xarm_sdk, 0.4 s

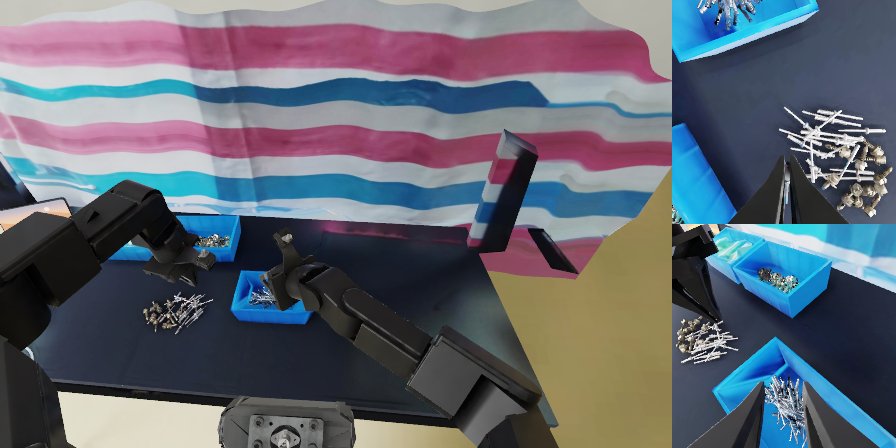R 486 100 94, 47 67 -57, 71 -67 -21, 27. L 489 262 55, -12 -27 -96, -93 38 0, 3. Camera 4 -29 883, 62 1 -79, 5 -100 3
right.set_servo_cartesian([486.1, 99.9, 93.6, -159.6, -52.6, 30.0])
right.set_gripper_position(233)
left.set_servo_cartesian([488.8, 261.6, 54.9, 179.8, -17.2, -112.1])
left.set_gripper_position(26)

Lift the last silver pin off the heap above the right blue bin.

right.set_servo_cartesian([468.0, 107.9, 96.5, -153.9, -54.0, 25.6])
right.set_gripper_position(242)
left.set_servo_cartesian([461.7, 247.4, 84.7, 174.5, -35.4, -85.9])
left.set_gripper_position(0)
